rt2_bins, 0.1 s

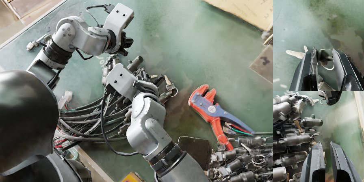R 323 50 98, 55 61 -56, 76 -10 64, 11. L 390 168 65, 69 7 -72, 13 -99 3, 21. Camera 49 -199 758, 32 31 -90, 70 -72 0

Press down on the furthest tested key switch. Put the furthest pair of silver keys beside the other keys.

0 128 125 131 129 128 128 194 124 133 129 129 126 129 255
